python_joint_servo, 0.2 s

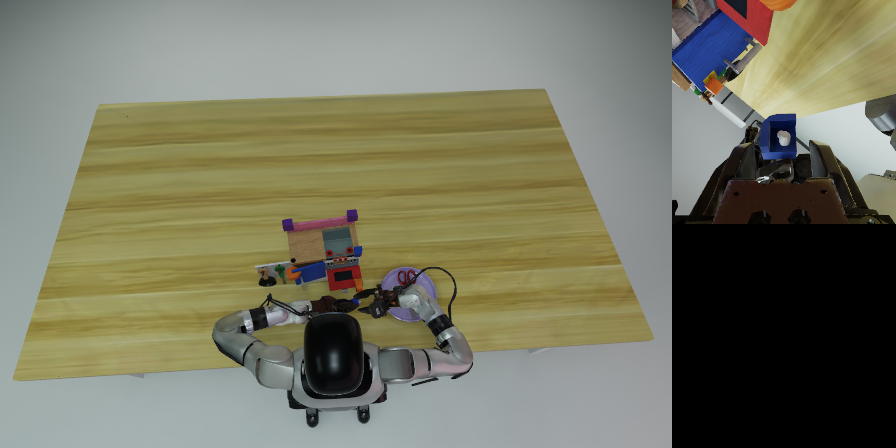R joints -7 -64 21 -15 13 -31 57, 197 -76 203, 7 87 -49, -75 -28 -60, 37. L joints -45 56 -74 -30 71 -9 -5, 197 -54 195, 18 -91 -38, -49 -42 76, 23. Camera -110 -7 1299, 46 -1 -89, -4 -100 -1
right.servo_j([-0.123, -1.122, 0.370, -0.259, 0.235, -0.534, 0.990])
right.gripper.move(0.037)
left.servo_j([-0.781, 0.981, -1.295, -0.519, 1.235, -0.165, -0.092])
left.gripper.move(0.023)

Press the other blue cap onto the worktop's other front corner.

right.servo_j([-0.085, -1.193, 0.309, -0.212, 0.325, -0.624, 1.030])
right.gripper.move(0.039)
left.servo_j([-0.780, 0.981, -1.295, -0.520, 1.235, -0.164, -0.092])
left.gripper.move(0.017)
